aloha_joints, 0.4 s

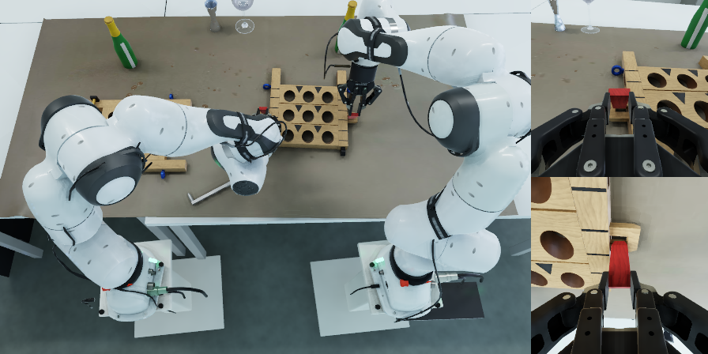R joints -21 16 33 -115 1 103 15, 453 -287 72, -46 6 -89, -4 -100 -5, 26. L joints -47 11 -12 -137 118 131 -154, 455 4 67, 91 -13 -40, -10 -99 8, 25. Camera -228 -16 1160, 39 1 -92, -1 -100 -2
[-0.812, 0.194, -0.213, -2.393, 2.058, 2.278, -2.689, 0.29, -0.371, 0.276, 0.577, -2.002, 0.011, 1.793, 0.260, 0.29]

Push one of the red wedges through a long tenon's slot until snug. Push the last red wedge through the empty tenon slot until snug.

[-0.767, 0.196, -0.200, -2.326, 1.898, 2.469, -2.503, 0.00, -0.348, 0.419, 0.563, -1.854, -0.013, 1.642, 0.286, 0.00]
